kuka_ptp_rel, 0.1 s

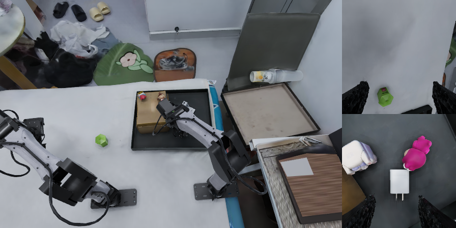R joints 34 92 65 -54 20 67, 289 -103 88, 31 -20 -93, -57 -82 -1, 54. L joints 52 86 88 -68 12 -46, 238 476 227, 40 18 -90, 91 4 42, 78. Camera -111 -38 959, 48 -2 -88, -8 -100 -2

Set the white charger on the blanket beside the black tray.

R: PTP_REL {A1 -0.07, A2 -0.02, A3 -0.43, A4 0.42, A5 0.00, A6 -0.05}
R: GRIP(53.3)
L: GRIP(77.9)
